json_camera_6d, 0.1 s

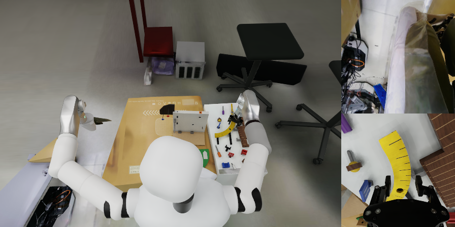R 419 69 1397, -3 54 84, 87 42 -24, 43. L -502 111 1266, -6 55 83, 97 -17 19, 70. Camera 1250, -1 -56 -83
{"right": {"position": [0.419, 0.069, 1.397], "rotation": [0.483, -0.728, 0.487, 0.875, 0.421, -0.239], "gripper": 0.043}, "left": {"position": [-0.502, 0.111, 1.266], "rotation": [-0.241, -0.816, 0.525, 0.968, -0.167, 0.186], "gripper": 0.070}}

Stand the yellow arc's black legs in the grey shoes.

{"right": {"position": [0.418, 0.075, 1.403], "rotation": [0.486, -0.724, 0.489, 0.873, 0.425, -0.238], "gripper": 0.044}, "left": {"position": [-0.502, 0.111, 1.266], "rotation": [-0.241, -0.816, 0.525, 0.968, -0.167, 0.186], "gripper": 0.070}}
